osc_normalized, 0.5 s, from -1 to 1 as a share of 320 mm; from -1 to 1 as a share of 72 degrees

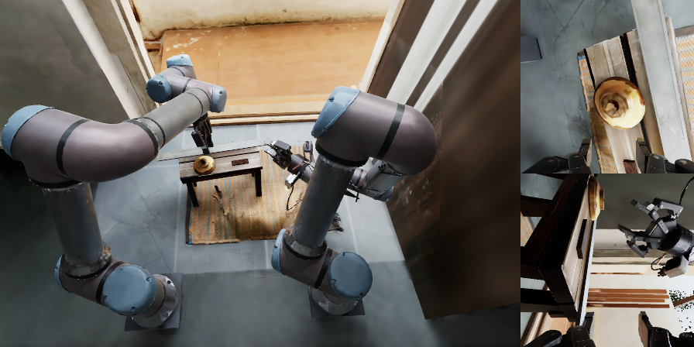R 510 -107 74, 66 75 0, -1 0 100, 49. L 492 109 105, -50 -19 -85, 87 -17 -47, 50. Camera -153 -41 1055, 49 -3 -87, -6 -100 0

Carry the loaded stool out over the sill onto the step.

[0.000, 0.000, 0.000, 0.000, 0.000, 0.000, -0.10, -0.073, 0.117, 0.009, -0.399, 0.123, 0.204, -0.15]
